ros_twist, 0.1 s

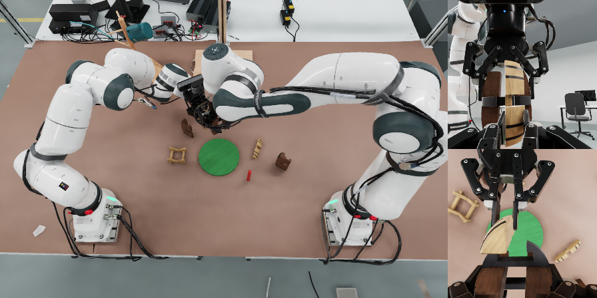R 259 6 267, 0 0 -100, 51 -86 0, 83. L 303 50 241, -84 -44 31, -47 88 -1, 24. Camera -281 -27 1123, 44 2 -90, 2 -100 -1

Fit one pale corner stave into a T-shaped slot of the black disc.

right_twist: {linear: {x: 0.000, y: 0.000, z: 0.000}, angular: {x: 0.00, y: 0.00, z: 0.00}}
right_gripper: {position: 0.044}
left_twist: {linear: {x: -0.015, y: -0.010, z: -0.002}, angular: {x: 0.00, y: 0.00, z: 0.00}}
left_gripper: {position: 0.000}
